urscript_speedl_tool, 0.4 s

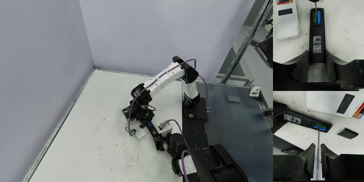R 73 744 482, 13 99 6, -75 5 66, 11. L 126 808 403, -40 40 83, 90 -1 44, 40. Camera 826, 1 73 68, 100 -1 0

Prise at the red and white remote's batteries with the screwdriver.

speedl(in_tool([0.002, 0.000, 0.009, 0.00, 0.00, 0.00]), a=5) # right
rq_move(255) # right
speedl(in_tool([0.000, 0.000, 0.000, 0.00, -0.01, 0.00]), a=5) # left
rq_move(199) # left
